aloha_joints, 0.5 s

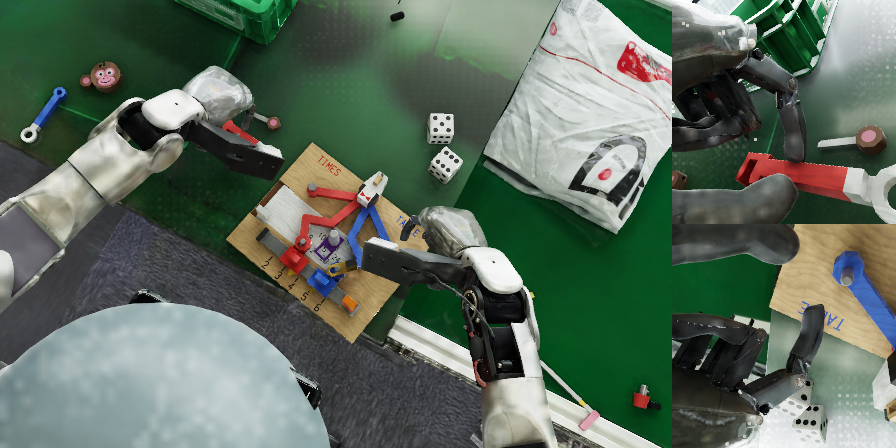R joints -43 -9 47 -60 43 28 -7, 425 -68 77, -22 30 -93, 85 53 -2, 30, tips 93 98 104, 39 142 134, 15 103 70, -4 109 76, -20 104 68. L joints -33 19 -26 -72 -59 -34 6, 476 262 76, 0 -1 -100, -99 11 0, 9, tips 90 -113 94, 40 -130 128, 15 -102 70, -3 -112 70, -17 -107 70. Camera 141 -94 1157, 24 13 -96, 47 -88 0
[-0.572, 0.327, -0.461, -1.251, -1.029, -0.592, 0.113, 0.10, 0.090, -0.113, 0.094, 0.040, -0.130, 0.128, 0.015, -0.102, 0.070, -0.003, -0.112, 0.070, -0.017, -0.107, 0.070, -0.753, -0.163, 0.827, -1.040, 0.746, 0.491, -0.124, 0.33, 0.093, 0.098, 0.104, 0.039, 0.142, 0.134, 0.015, 0.103, 0.070, -0.004, 0.109, 0.076, -0.020, 0.104, 0.068]

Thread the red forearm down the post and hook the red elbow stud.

[-0.641, 0.314, -0.604, -1.255, -1.066, -0.594, -0.051, 0.00, 0.090, -0.113, 0.094, 0.040, -0.130, 0.128, 0.015, -0.102, 0.070, -0.003, -0.112, 0.070, -0.017, -0.107, 0.070, -0.786, -0.094, 0.844, -0.934, 0.765, 0.435, -0.158, 0.31, 0.093, 0.098, 0.104, 0.039, 0.142, 0.134, 0.015, 0.103, 0.070, -0.004, 0.109, 0.076, -0.020, 0.104, 0.068]
